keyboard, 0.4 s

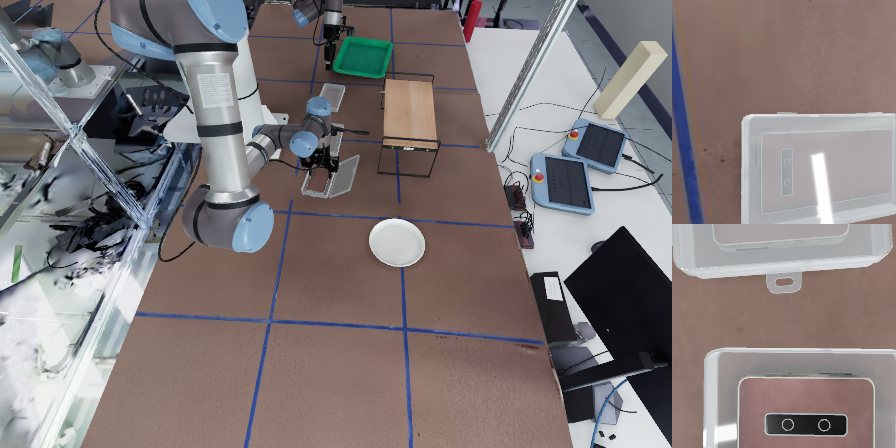R -53 978 889, 0 100 0, 97 0 -23, 74. L -26 885 1461, -9 91 -41, -19 -42 -89, 49. Camera 991, 1 83 56, 100 -1 0

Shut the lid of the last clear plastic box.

R> d13 r48 s5 z13 L> x1
